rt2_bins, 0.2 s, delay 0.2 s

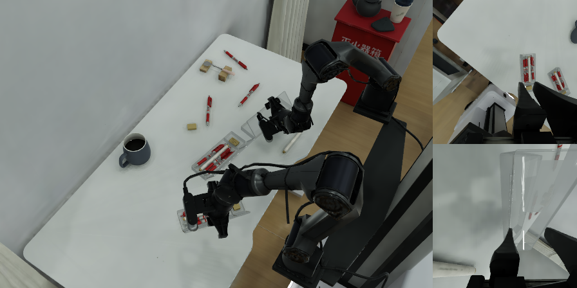R 295 -199 57, 56 -52 -64, 67 -17 72, 66. L 233 338 217, 25 3 -97, 67 -72 15, 24. Camera -26 742 1232, 30 -50 -82, -86 -51 0

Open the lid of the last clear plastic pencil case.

0 128 128 128 129 130 128 100 128 128 128 128 128 128 193
